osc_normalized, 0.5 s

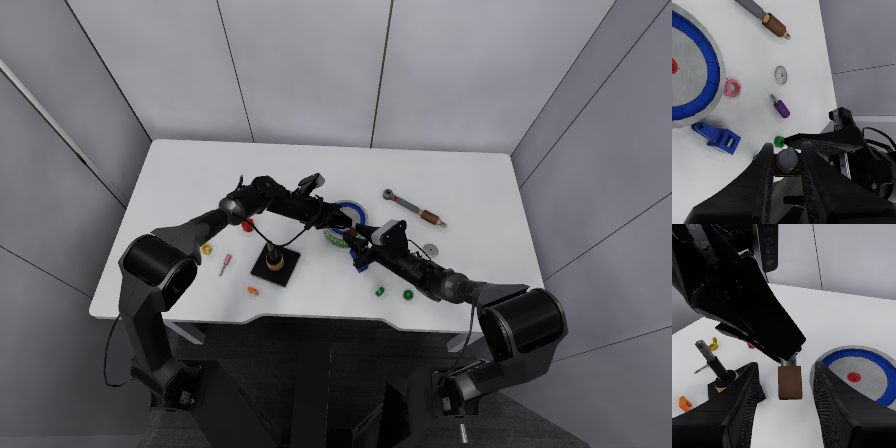R 320 -72 176, 62 74 -25, 70 -67 -25, 35. L 343 -49 184, 3 -81 -58, -24 -57 78, 16. Camera -89 -22 936, 50 -1 -87, 2 -100 2

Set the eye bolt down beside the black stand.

[-0.103, -0.124, 0.035, 0.000, 0.000, 0.000, 0.23, 0.313, 0.502, -0.420, 0.576, -0.392, 0.243, 1.00]
